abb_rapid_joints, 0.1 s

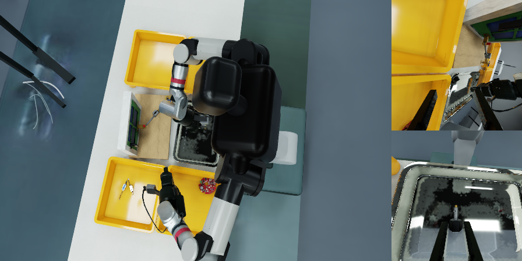R joints -83 -32 91 -86 86 -69 -23, 156 -45 52, -51 0 -86, -4 100 2, 22. L joints -35 92 -61 -108 -23 -21 -68, 273 244 127, 24 -66 -71, 24 -67 71, 63. Camera 127 276 1457, 3 -20 -98, -99 -14 0
T_ROB_R: MoveAbsJ [-82.5,-31.8,91.2,-86.1,86.5,-68.6,-22.6], vmax, fine, tool0;
T_ROB_R: g_MoveTo 21.6;
T_ROB_L: MoveAbsJ [-35.1,91.7,-60.8,-107.5,-23.4,-20.7,-67.6], vmax, fine, tool0;
T_ROB_L: g_MoveTo 62.7;

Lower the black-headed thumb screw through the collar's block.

T_ROB_R: MoveAbsJ [-82.6,-32.4,91.4,-87.3,85.7,-66.1,-25.0], vmax, fine, tool0;
T_ROB_R: g_MoveTo 0.0;
T_ROB_L: g_MoveTo 62.6;
